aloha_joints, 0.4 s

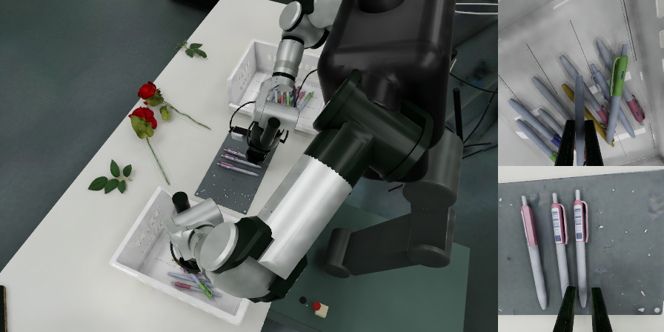R joints -66 -26 93 -88 -32 66 15, 248 -40 28, 20 -2 -98, -9 -100 0, 16. L joints -39 66 -61 -88 61 50 -102, 268 346 46, 0 0 -100, 45 89 0, 10. Camera 38 609 1007, 19 -52 -84, -94 -35 0
[-0.686, 1.156, -1.066, -1.539, 1.059, 0.873, -1.780, 0.11, -1.153, -0.455, 1.632, -1.538, -0.564, 1.155, 0.265, 0.18]

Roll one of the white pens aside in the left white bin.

[-0.686, 1.158, -1.065, -1.542, 1.060, 0.876, -1.781, 0.00, -1.161, -0.466, 1.626, -1.569, -0.565, 1.176, 0.278, 0.54]
